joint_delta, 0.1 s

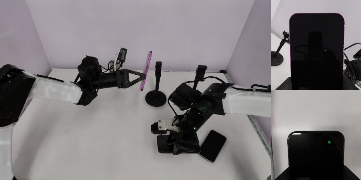R joints 49 90 64 -51 -12 -39, 182 -132 115, -2 31 -95, 100 1 -2, 72. L joints -36 115 70 51 47 -42, 363 -11 271, 12 -99 8, -80 -5 59, 71. Camera -170 4 676, 75 1 -67, 2 -100 1

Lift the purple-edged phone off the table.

R547672622564514550478 L512514514682543348479
